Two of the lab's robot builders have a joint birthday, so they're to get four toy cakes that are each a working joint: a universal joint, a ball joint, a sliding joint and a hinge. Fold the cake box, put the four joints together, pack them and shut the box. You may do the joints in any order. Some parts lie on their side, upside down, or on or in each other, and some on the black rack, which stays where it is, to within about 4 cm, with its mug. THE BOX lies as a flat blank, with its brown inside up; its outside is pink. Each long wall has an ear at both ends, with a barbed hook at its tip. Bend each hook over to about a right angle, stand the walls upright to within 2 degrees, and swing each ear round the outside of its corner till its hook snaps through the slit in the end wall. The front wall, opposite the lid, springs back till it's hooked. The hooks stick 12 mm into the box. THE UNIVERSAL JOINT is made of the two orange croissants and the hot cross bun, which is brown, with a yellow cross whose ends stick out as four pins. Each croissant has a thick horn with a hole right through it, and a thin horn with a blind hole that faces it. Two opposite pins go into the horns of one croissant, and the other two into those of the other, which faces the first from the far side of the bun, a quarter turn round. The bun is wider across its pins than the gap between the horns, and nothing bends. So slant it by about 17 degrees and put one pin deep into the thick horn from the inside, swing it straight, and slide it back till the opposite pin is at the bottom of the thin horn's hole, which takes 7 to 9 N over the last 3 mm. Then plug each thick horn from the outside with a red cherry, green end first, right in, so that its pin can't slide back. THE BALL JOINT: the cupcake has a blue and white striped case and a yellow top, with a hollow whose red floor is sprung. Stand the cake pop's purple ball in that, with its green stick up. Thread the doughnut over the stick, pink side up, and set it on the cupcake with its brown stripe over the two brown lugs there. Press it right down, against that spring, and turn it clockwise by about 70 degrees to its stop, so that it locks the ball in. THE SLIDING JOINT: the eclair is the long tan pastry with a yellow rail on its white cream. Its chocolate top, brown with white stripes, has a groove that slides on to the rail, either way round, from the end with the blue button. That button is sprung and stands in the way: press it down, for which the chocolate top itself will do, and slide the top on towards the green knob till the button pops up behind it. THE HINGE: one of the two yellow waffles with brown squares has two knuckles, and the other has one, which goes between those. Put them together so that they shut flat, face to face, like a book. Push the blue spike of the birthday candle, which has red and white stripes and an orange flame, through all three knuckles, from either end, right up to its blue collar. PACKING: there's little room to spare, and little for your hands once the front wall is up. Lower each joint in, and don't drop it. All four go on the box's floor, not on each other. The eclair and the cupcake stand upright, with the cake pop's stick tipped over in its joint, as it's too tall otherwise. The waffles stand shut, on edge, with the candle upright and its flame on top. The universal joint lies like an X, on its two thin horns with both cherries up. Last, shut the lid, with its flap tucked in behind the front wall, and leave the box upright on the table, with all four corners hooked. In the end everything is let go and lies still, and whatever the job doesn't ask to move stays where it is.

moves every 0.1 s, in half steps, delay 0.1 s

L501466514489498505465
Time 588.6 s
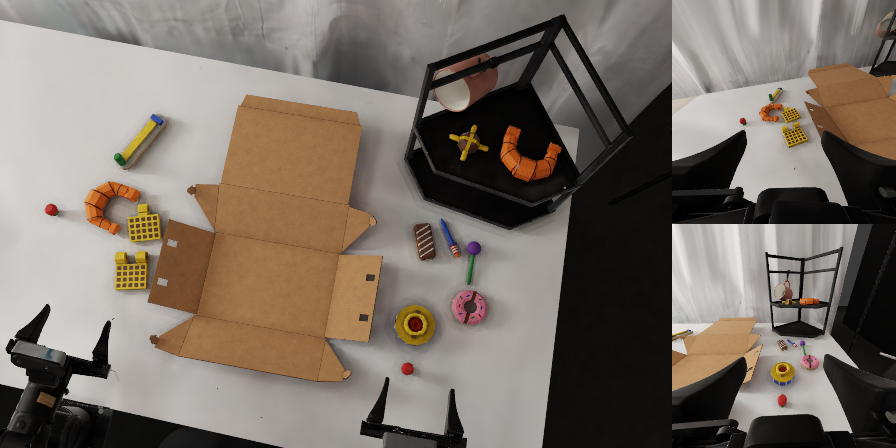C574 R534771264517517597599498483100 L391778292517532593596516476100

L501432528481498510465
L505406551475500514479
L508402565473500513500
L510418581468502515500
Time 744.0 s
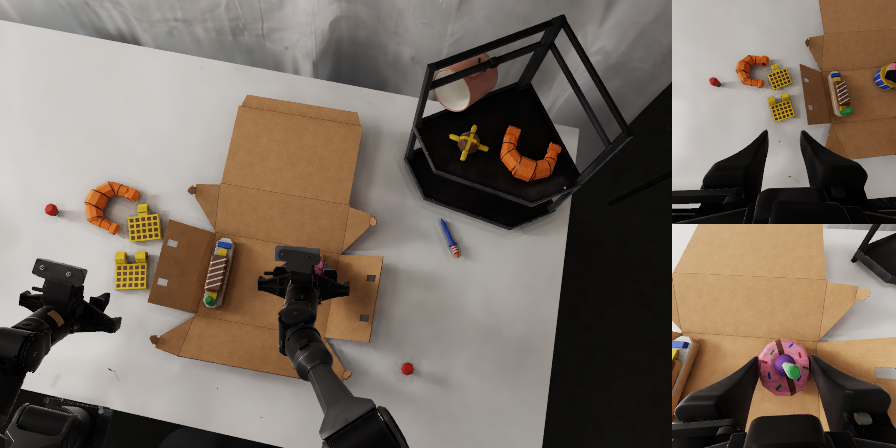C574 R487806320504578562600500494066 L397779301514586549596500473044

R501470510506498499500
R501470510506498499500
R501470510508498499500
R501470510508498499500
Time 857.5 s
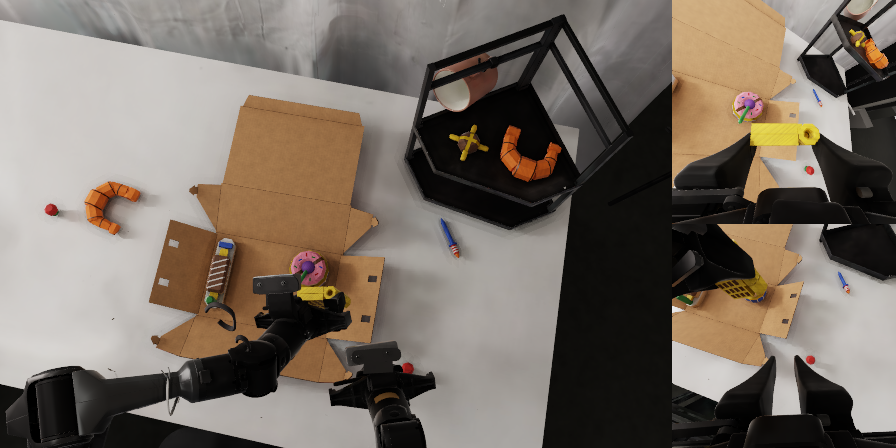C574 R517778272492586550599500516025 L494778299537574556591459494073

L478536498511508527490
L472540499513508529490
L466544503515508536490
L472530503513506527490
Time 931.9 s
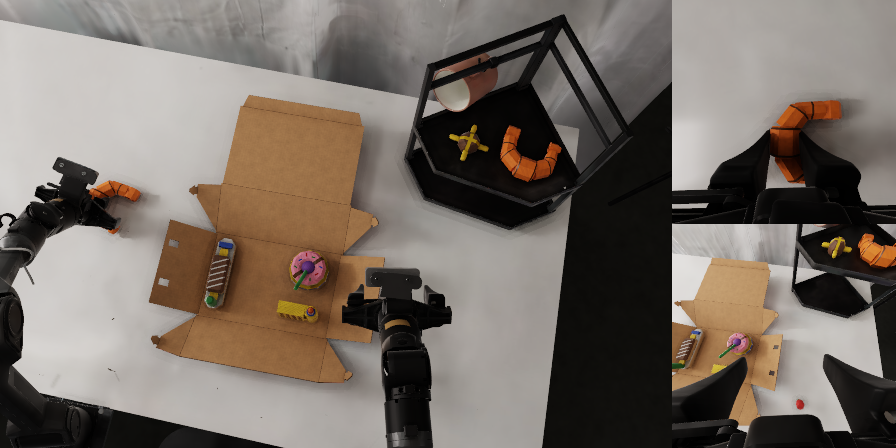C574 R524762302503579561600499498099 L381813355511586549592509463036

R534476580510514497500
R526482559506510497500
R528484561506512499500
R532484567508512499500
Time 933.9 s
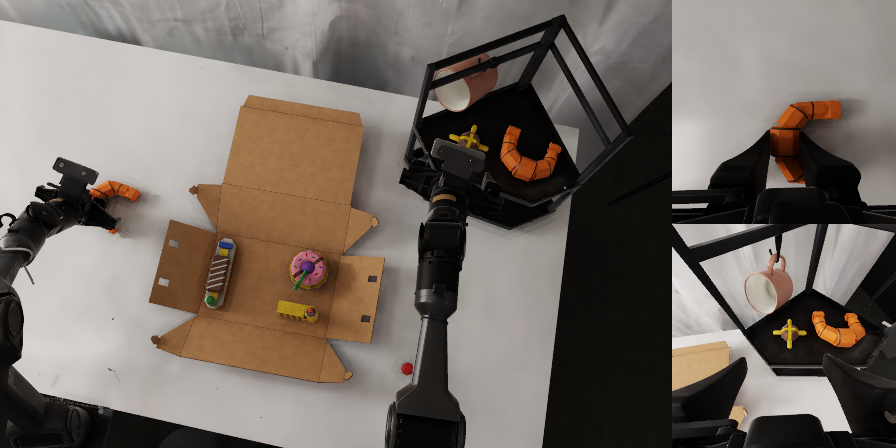C574 R552758353524565572595500468099 L381813355511586549592509463036

R521518534502504498500
R517518528
R514514523
R512510519
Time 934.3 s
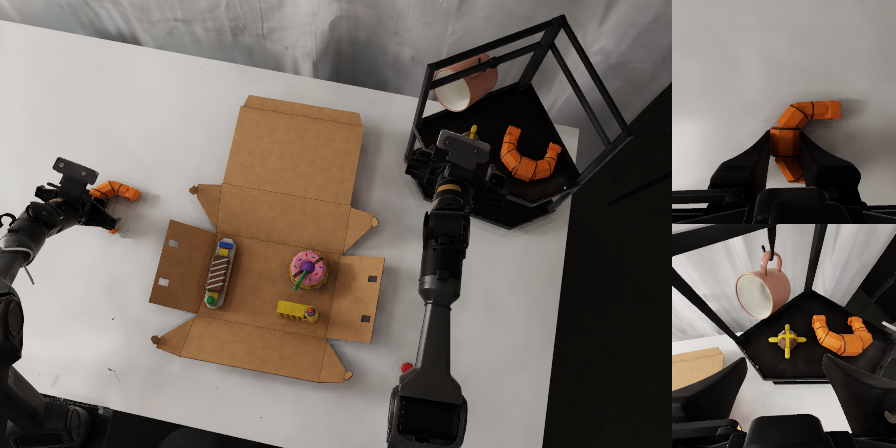C574 R554761357525565572594500467099 L381813355511586549592509463036

R512508517
R512508517
R512510517
R511510515502502500500
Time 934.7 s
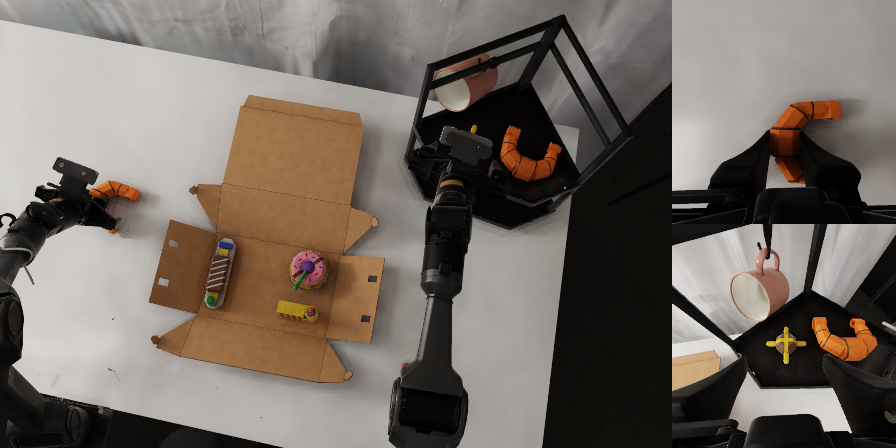C574 R556763360526565572594500466099 L381813355511586549592509463036

R507506511
R503502508
R501500506
R502500504
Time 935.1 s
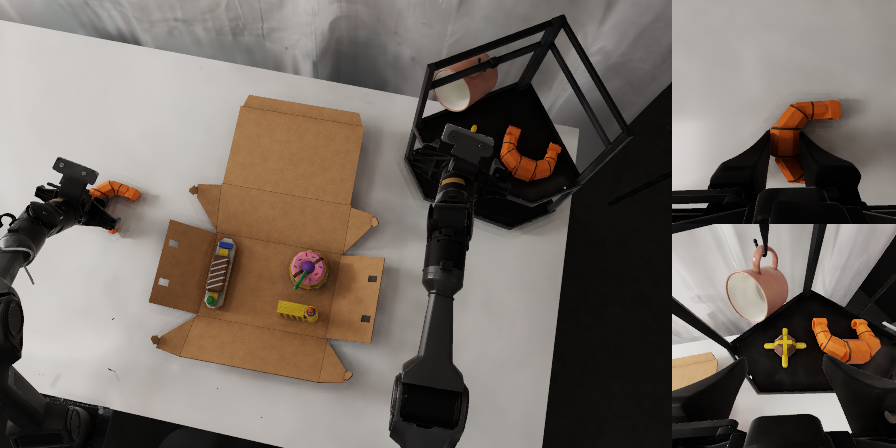C574 R556764360526565572594500466099 L381813355511586549592509463036

R502500504
R502502504
R502502504
R502502504
R502502504
R502502504
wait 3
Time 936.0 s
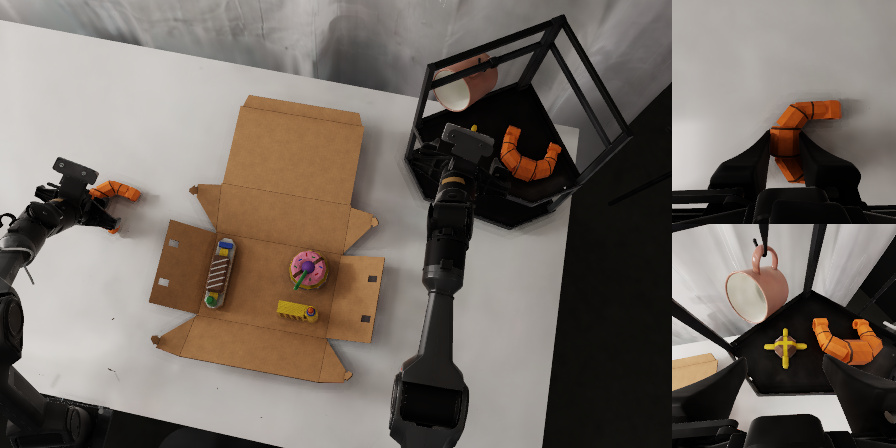C574 R556764361526564572594501466099 L381813355511586549592509463036

hold
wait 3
R505512513500502500500
R510522525500504500500
R511528529498506500500
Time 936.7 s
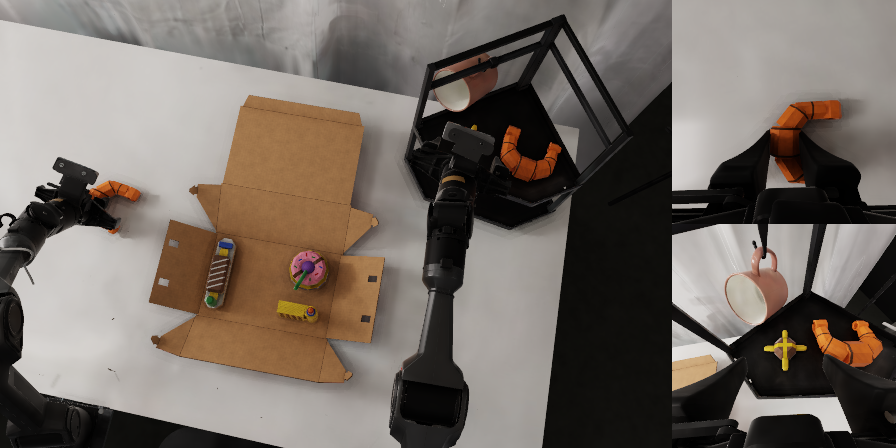C574 R557765363527564572594501465099 L381813355511586549592509463036

R510526523
R506520517
R505516513
R503516510
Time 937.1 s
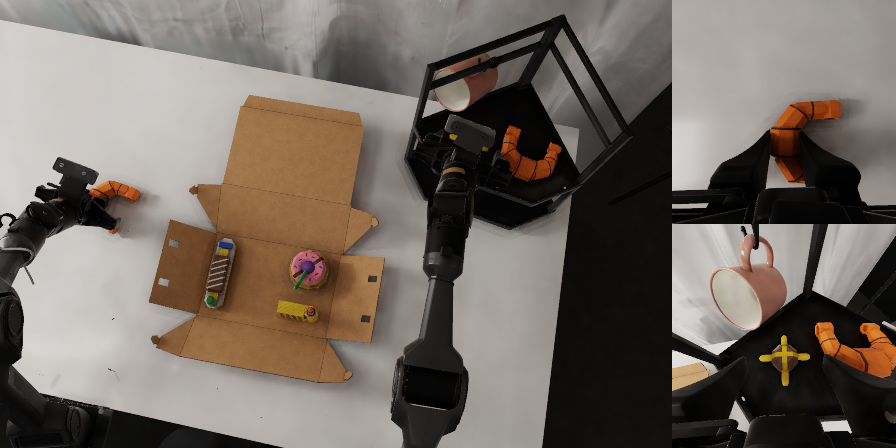C574 R559768367528563572593500463099 L381813355511586549592509463036

R504512504
R504514504
R504514504
R505516507
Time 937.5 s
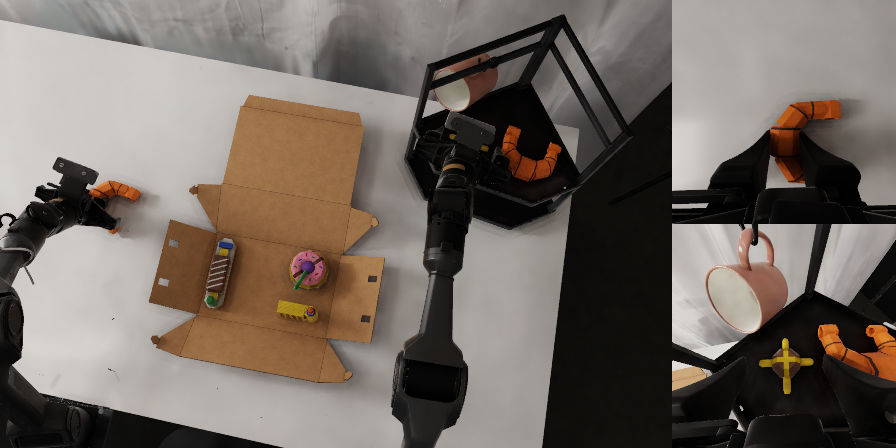C574 R559770369528563572593500463099 L381813355511586549592509463036

R506516505
R504512500
R504508496
R503506494
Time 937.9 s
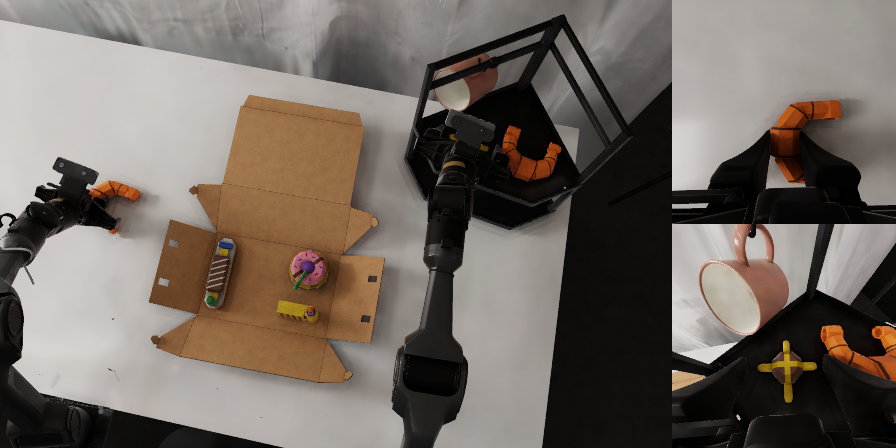C574 R560771370528563572593500463099 L381813355511586549592509463036

R503504494
R503506494
R501506494
R501506494
R501506494
R503506494
R501506494
R501506494
R501506494
R503506492
R501506494
R501506494
R501506494
R501506494
R501506494
R501504494
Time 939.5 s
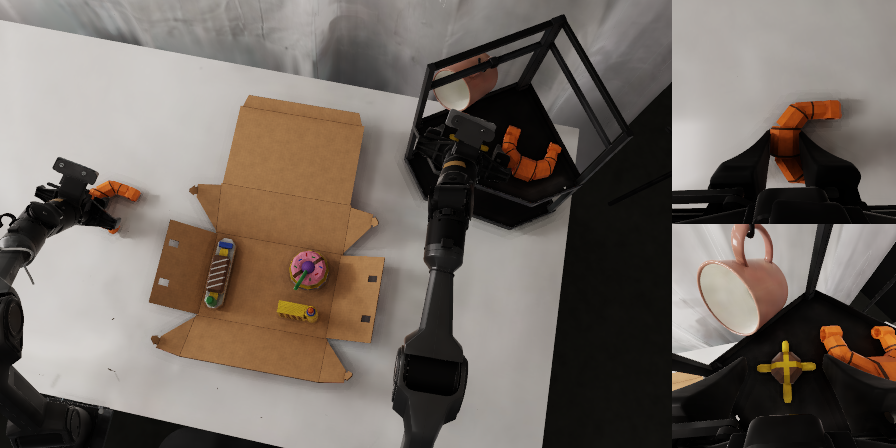C574 R560771370528564571593500463099 L381813355511586549592509463036

R500504496
hold
hold
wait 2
R500500498500500500460
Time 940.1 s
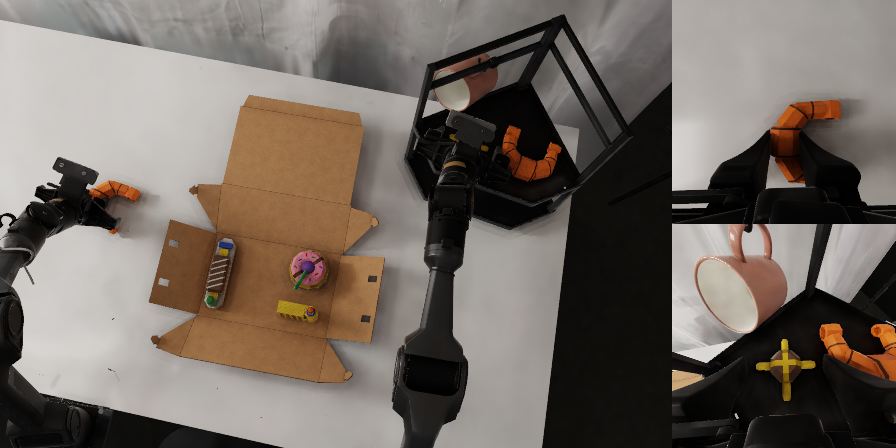C574 R560772370528564571593500463099 L381813355511586549592509463036

R500500498500500500460
R500500498500500500460
R500500498500500500460
R500500498500500500460
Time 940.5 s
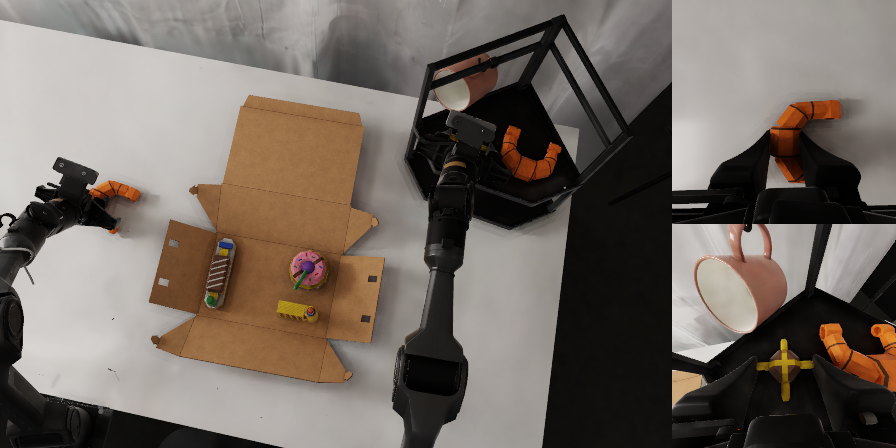C574 R560772370528564571593500463071 L381813355511586549592509463036

R500500498500500500460
hold
hold
hold
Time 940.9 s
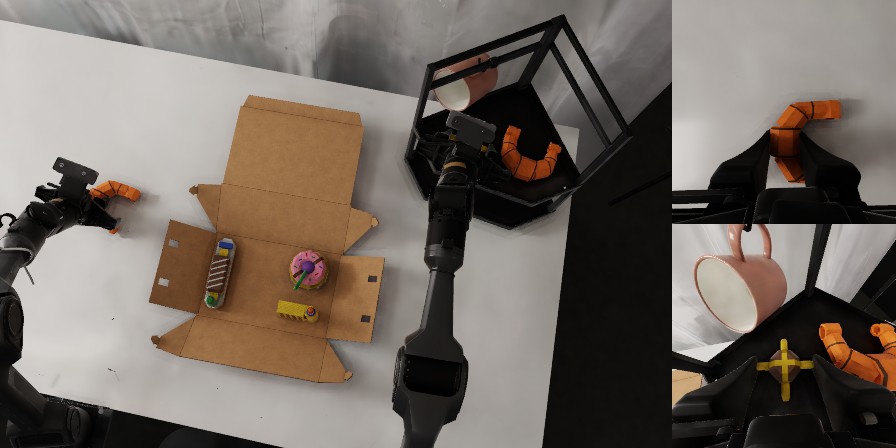C574 R560772370528565571593500463071 L381813355511586549592509463036

hold
R500470500 L500470500
R500440498 L500442498
R510430497510496503490 L520426500504506498490
R518436496518490506490 L542420504508514499490
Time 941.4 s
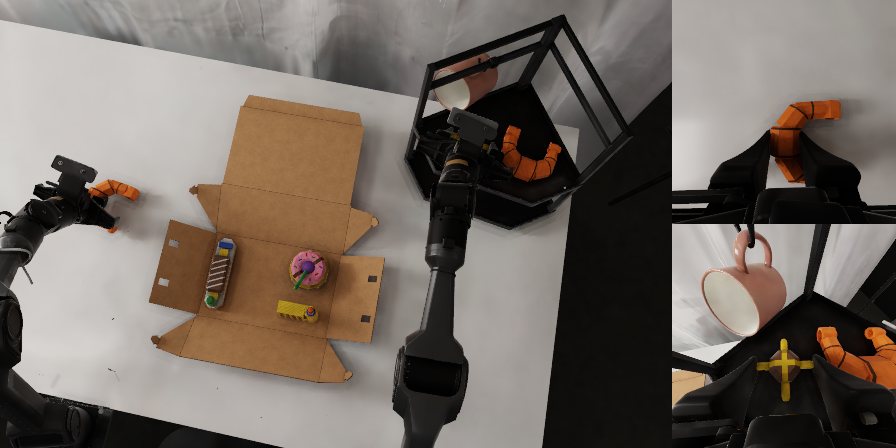C574 R560766369528564571593500463071 L382807355512587548592508462036

R524450496522490506490 L550432505510516497490
R498444498524486502490 L565448496506520497490
R470434497526482499490 L574458487505524494490
R450424497528478497490 L582462482505526494490
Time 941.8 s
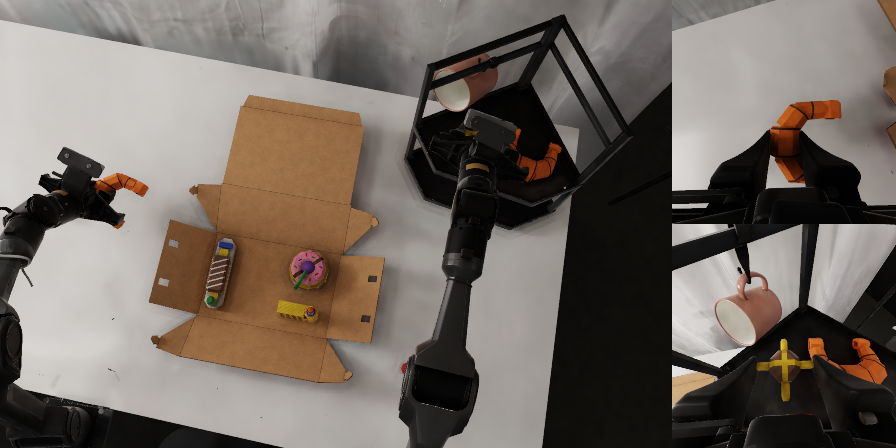C574 R562760368521558578595507470071 L391799354519585549587508452036

R460436500524482496490 L557470488505520494490
R448440499521482494490 L558474484503520494490
R436442496519482492490 L565478476501522494490
R422438492519480492490 L573476469499524494490
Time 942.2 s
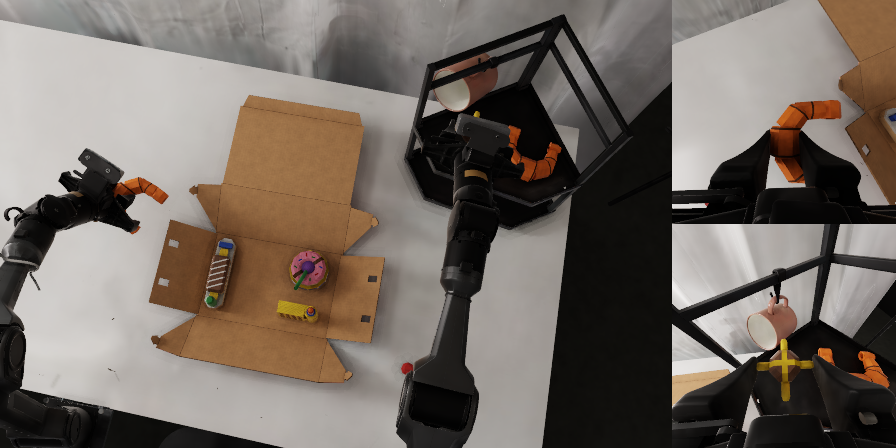C574 R556752366514550586598507479071 L402796352527584546581506441036

R432444497517484494490 L561480474499520494490
R430446493517484494490 L559482470499520494490
R425448489517482492490 L564484464499522492490
R419446486517480490490 L570482459499526492490
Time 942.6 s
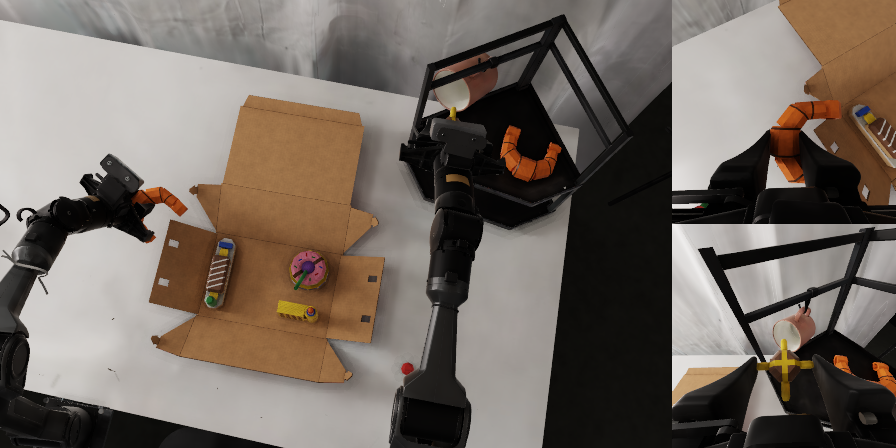C574 R545746365508543590599505489071 L412794347535584541573503431036

R435452490515484493490 L556488463499520494490
R431450487515486493490 L554492457497520494490
R425452483515484493490 L557492451495522491490
R420450478515482491490 L564490444493526491490
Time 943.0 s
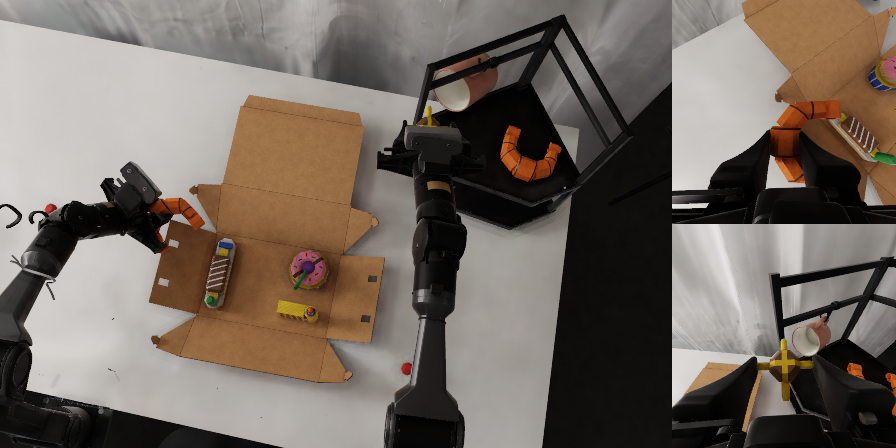C574 R535740362501538592600501498071 L422793341542583535563500423036

R433456483513484491490 L551492455495520493490
R433456481513486493490 L549492451495520493490
R428456477513484491490 L551492447495522491490
R421454470515482491490 L558492437495526491490
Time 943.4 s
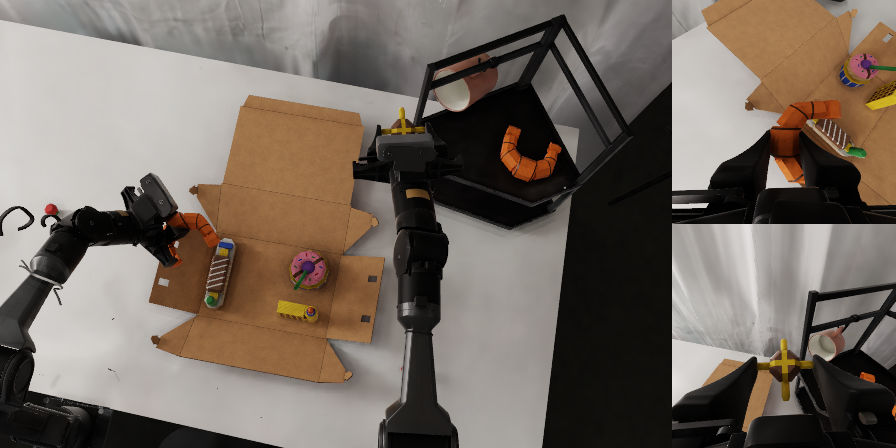C574 R524735359495534594600497507071 L430792334549583527553496415036

R434458477513484491490 L545494448495520491490
R434458474513486493490 L543494446495520491490
R429458469513484493490 L544494442493522491490
R423456462515482491490 L551492433493526491490
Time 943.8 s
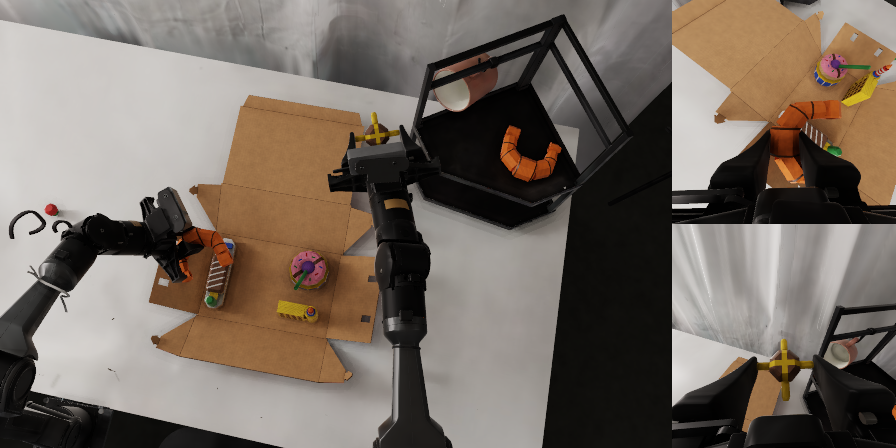C574 R513730354487530595599493515071 L438791326555582518541492409036

R436462472513484493490 L541492446495520493490
R439464468513484493490 L538494441493520493490
R433464461515484491490 L536496435491522493490
R426462455515482489490 L541496426491526491490
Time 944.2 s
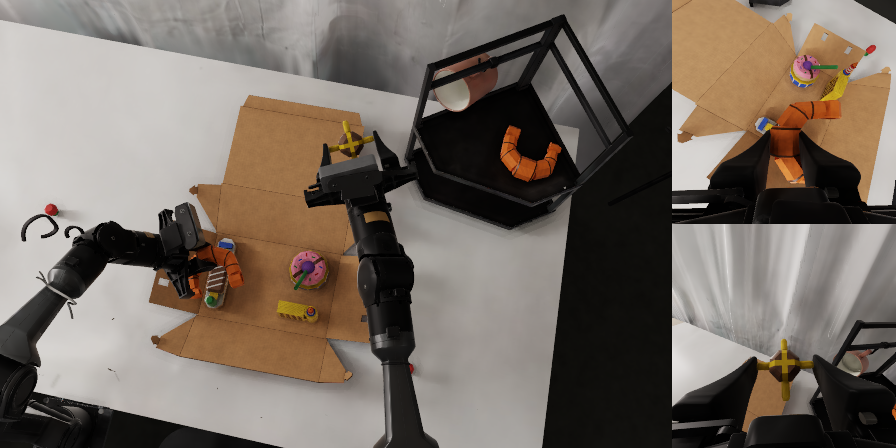C574 R503726349480526595596486524071 L445791317559581507529487405036

R439466466513486493490 L532496441493520491490
R441466462515484491490 L530498439491520491490
R436468456515484487490 L529500430489522493490
R431468449517482486490 L532502419487526493490
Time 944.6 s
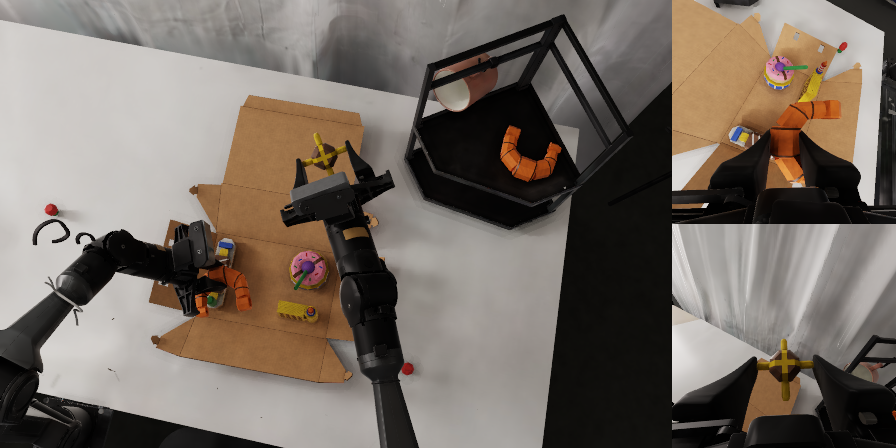C574 R493723342472522594592479532071 L450791308561579496517482403036

R442470460515484491490 L524500434489520493490
R444472456515484489490 L519506431486518495490
R441474450517482486490 L515512425484518494490
R433474441519480486490 L516518413480522496490
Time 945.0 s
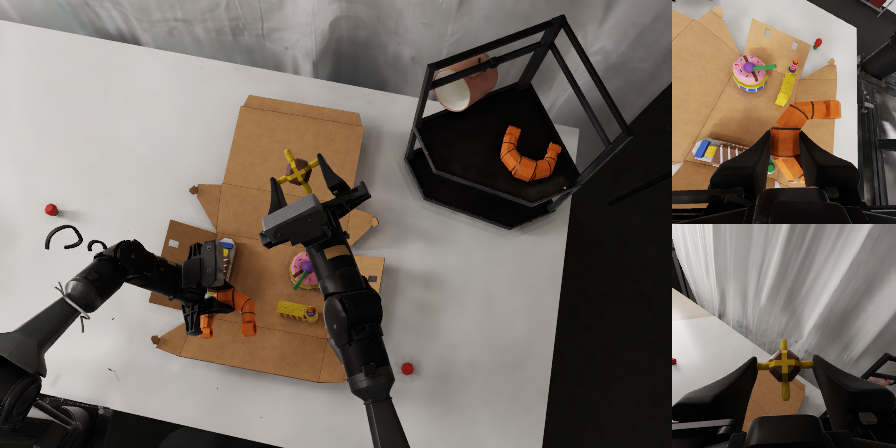C574 R484720335465518592587470539071 L454793297562577484505476403036

R450478457515486487490 L512512435484516496490
R450480455517486488490 L506506460490508497490
R445482446517484486490 L502504482494502499490
R443482444520482482490 L499504488
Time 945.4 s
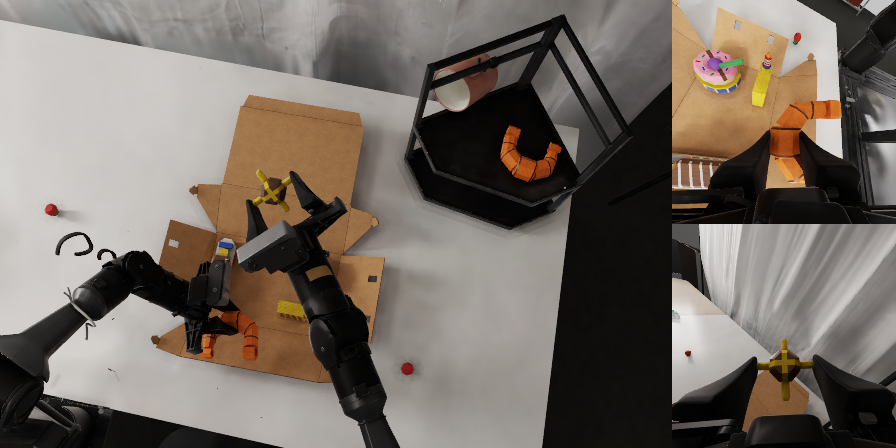C574 R475718327458514589581461544071 L455794290561575476498471404036

R442484438522480478490 L499502490
R442488436527480474490 L499502492
R451490447524484478490 L499502492
R451494445526482476490 L499502492
